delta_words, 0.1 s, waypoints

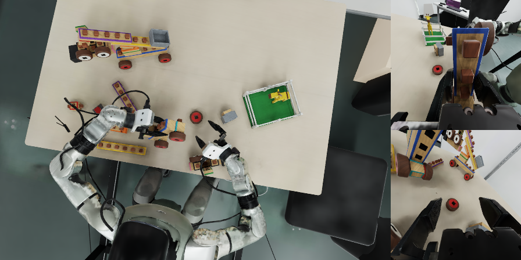R 33 818 56, -63 32 71, 57 -44 70, 71. L -93 751 56, 89 41 -19, -11 -20 -97, 31. Camera 935, 0 100 7, 100 0 0

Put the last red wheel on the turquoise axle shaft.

R left 1 down 18 away 10 tipnear 7 cw 3 tipleft 3 open 1 L left 1 tipaway 0 close 31
